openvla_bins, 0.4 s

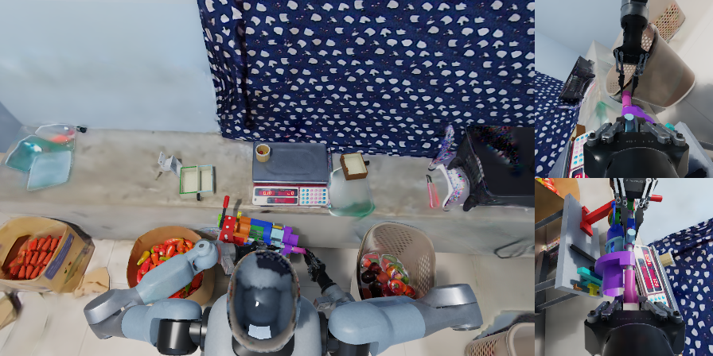R 157 307 1311, -40 -59 70, 22 -81 -55, 24. L 41 290 1283, 91 3 41, -24 86 45, 18. Camera 1334, 0 -52 -85

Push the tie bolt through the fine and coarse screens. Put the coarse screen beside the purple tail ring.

129 128 127 115 126 128 0 128 128 128 128 128 128 44
